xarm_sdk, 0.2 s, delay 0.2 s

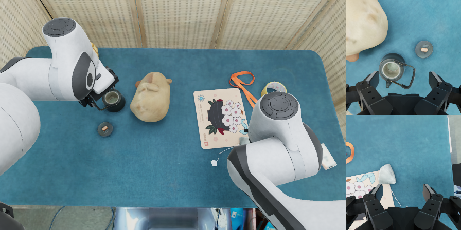R 420 -243 170, -1 -23 -97, -100 1 0, 70. L 552 298 181, 0 0 -100, -82 58 0, 85. Camera 224 26 879, 37 2 -93, 10 -100 1
right.set_servo_cartesian([419.8, -242.9, 170.3, 179.8, -13.4, -90.8])
right.set_gripper_position(698)
left.set_servo_cartesian([551.7, 298.4, 181.3, 179.7, 0.1, -125.2])
left.set_gripper_position(849)

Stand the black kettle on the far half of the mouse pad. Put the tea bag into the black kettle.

right.set_servo_cartesian([444.2, -242.2, 132.7, 180.0, -17.5, -91.3])
right.set_gripper_position(700)
left.set_servo_cartesian([591.2, 306.1, 134.4, 179.9, 0.1, -132.6])
